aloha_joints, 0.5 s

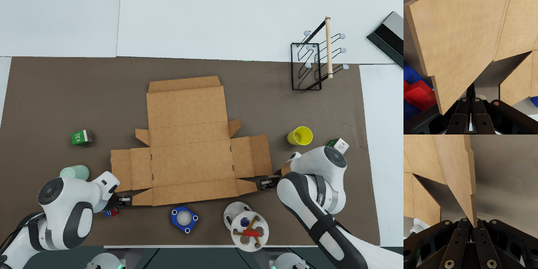R joints 6 -1 4 -142 24 122 -10, 368 -265 32, -33 29 -90, 2 -95 -31, 0. L joints -10 -17 -6 -158 -23 127 -3, 301 290 32, -26 -24 -93, 18 -96 20, 1. Camera 458 11 882, 15 -2 -99, 1 -100 2
[-0.178, -0.292, -0.100, -2.761, -0.408, 2.224, -0.057, 0.01, 0.098, -0.026, 0.064, -2.482, 0.422, 2.126, -0.172, 0.00]

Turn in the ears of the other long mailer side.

[-0.177, -0.290, -0.099, -2.752, -0.395, 2.216, -0.067, 0.00, 0.108, -0.020, 0.055, -2.473, 0.421, 2.120, -0.171, 0.00]
